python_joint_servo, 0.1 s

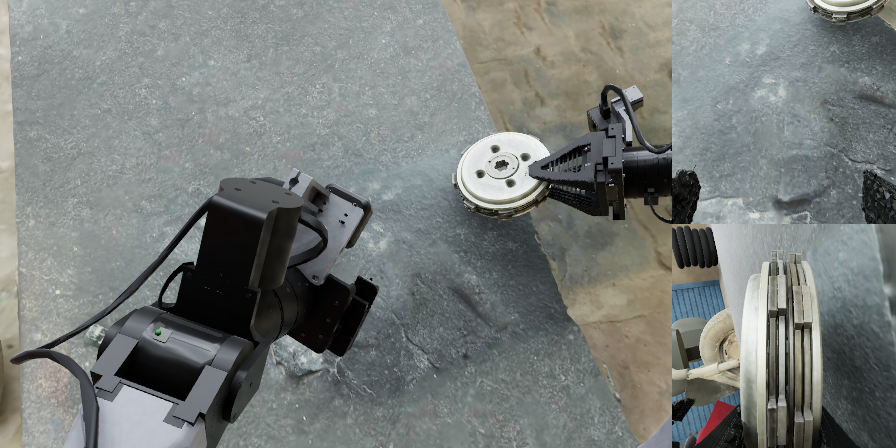R joints -36 128 85 -70 -63 -21, 370 -301 69, 40 82 -42, -24 -35 -91, 29. L joints -34 82 58 -26 11 8, 298 -26 149, 40 -51 -76, -74 -67 5, 82. Camera 95 21 700, 40 -11 -91, -26 -96 0
right.servo_j([-0.631, 2.231, 1.492, -1.224, -1.108, -0.369])
right.gripper.move(0.029)
left.servo_j([-0.602, 1.430, 1.009, -0.450, 0.190, 0.138])
left.gripper.move(0.082)

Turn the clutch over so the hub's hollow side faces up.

right.servo_j([-0.563, 1.967, 1.313, -0.894, -1.180, -0.044])
right.gripper.move(0.000)
left.servo_j([-0.554, 1.275, 0.989, -0.639, 0.113, 0.074])
left.gripper.move(0.081)
